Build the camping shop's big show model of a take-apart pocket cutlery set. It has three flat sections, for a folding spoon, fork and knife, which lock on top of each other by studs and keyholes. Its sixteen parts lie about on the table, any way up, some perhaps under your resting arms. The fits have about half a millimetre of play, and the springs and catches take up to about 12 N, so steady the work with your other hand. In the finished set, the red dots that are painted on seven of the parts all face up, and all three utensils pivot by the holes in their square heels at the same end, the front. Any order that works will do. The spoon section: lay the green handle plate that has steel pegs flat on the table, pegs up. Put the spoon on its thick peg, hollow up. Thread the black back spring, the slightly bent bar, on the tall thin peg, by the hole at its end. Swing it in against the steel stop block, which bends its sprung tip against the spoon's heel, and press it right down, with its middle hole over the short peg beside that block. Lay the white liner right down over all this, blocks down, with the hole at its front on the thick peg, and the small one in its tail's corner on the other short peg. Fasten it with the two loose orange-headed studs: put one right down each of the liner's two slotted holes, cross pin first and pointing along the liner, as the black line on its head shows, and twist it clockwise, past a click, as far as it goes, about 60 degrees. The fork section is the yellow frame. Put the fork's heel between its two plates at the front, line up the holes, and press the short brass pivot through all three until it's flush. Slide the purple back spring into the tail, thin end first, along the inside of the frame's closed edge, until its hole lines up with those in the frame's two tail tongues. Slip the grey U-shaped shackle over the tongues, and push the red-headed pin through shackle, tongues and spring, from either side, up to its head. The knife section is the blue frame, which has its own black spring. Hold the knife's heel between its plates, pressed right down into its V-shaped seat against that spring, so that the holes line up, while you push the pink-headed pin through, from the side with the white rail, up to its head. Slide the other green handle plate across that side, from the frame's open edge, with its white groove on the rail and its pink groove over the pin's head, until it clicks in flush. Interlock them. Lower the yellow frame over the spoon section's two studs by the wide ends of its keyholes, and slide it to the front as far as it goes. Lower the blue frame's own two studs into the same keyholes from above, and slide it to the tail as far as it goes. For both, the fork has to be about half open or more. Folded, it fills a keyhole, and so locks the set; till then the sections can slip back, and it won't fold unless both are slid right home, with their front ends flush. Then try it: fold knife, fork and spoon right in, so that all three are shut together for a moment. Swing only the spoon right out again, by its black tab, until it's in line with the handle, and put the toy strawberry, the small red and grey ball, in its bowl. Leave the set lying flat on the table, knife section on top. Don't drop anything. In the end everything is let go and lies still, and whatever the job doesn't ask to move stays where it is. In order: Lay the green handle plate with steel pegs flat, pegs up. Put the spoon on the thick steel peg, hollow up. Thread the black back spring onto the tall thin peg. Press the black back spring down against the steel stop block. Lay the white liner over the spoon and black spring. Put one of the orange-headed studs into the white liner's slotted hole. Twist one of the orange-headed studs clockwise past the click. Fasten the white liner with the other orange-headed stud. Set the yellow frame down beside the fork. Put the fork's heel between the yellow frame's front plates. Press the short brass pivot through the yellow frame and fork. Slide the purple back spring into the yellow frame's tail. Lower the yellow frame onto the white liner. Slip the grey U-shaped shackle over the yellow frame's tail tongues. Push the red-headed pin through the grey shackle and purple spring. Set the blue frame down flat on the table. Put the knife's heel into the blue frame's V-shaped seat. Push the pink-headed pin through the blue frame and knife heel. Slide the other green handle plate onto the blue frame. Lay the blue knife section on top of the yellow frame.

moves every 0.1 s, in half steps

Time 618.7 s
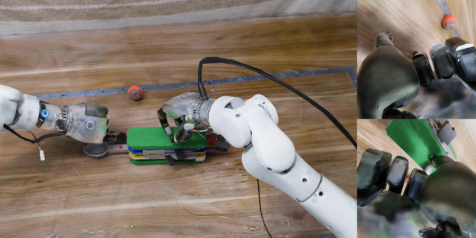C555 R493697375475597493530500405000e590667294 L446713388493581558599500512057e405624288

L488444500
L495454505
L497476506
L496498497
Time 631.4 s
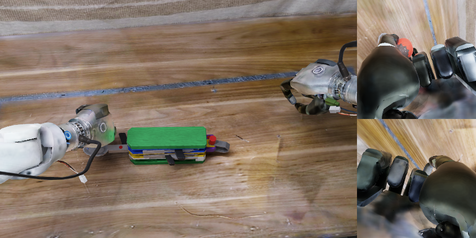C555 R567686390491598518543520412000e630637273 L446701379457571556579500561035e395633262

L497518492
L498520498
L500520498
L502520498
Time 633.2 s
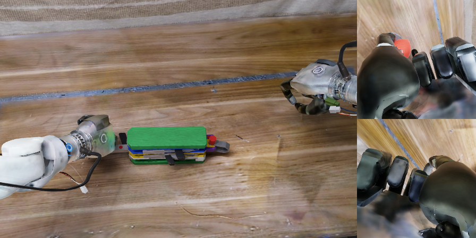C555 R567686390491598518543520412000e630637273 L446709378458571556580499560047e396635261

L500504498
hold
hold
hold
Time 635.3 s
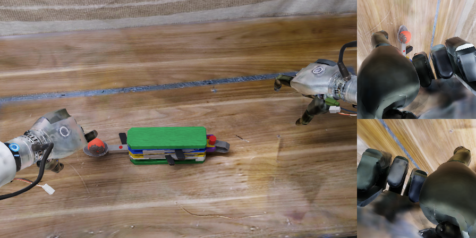C555 R567686390491598518543520412082e630637273 L440686359472587540561484578072e385613241

L443480488491476475509
L442488496489476474509
L445494501490474470505e506536473
L445504521490474470500e508562489
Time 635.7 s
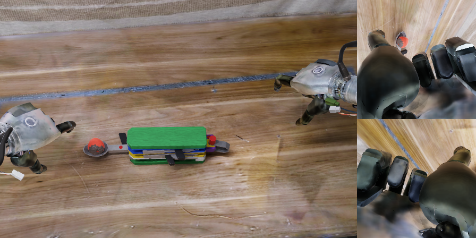C555 R567686390491598518543520412083e630637273 L429682358486595529541479589083e385610237

L451510536492476471500
L465504536496484481500
L475504533498488488500e514558514
L482508528498490488500e516566514
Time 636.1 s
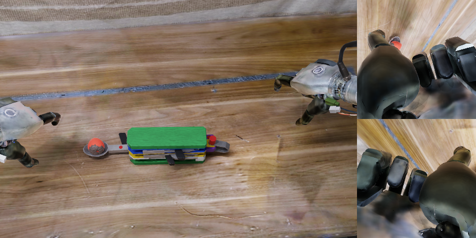C555 R567686390491598518543520412083e630637273 L423685363495597523529479594083e386620238

L484506530500490488500
L486502526499492490500
L489502519499496492500
L490504515499496494500e510530513
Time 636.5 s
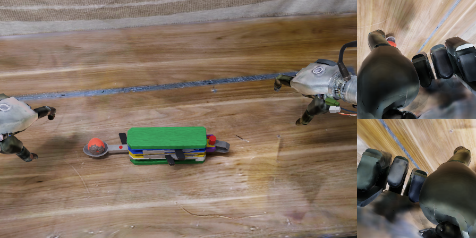C555 R567686390491598518543520412083e630637273 L420686367500598522523479595083e388626241

L490504517499496496500e513530512
L492502517499494494500
L491498519501494494500
L494502511
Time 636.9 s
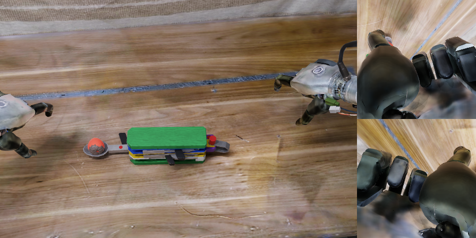C555 R567686390491598518543520412083e630637273 L419687370502598521520479596083e390630243

L497502506
hold
hold
hold
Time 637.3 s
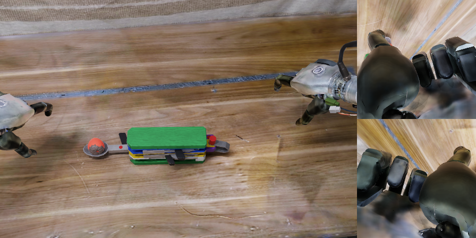C555 R567686390491598518543520412083e630637273 L418687370502598521519479596083e390630243

hold
hold
hold
hold
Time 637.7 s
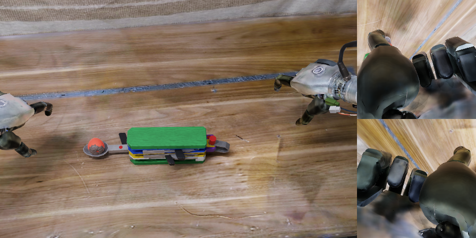C555 R567686390491598519543520412083e630637273 L418687370502598521519479596083e390630243

hold
hold
hold
hold
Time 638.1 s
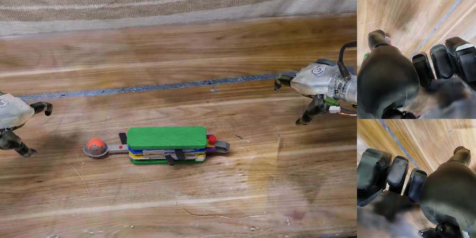C555 R567686390491598519543520412083e630637273 L418687370502598521519479596083e390630243

done
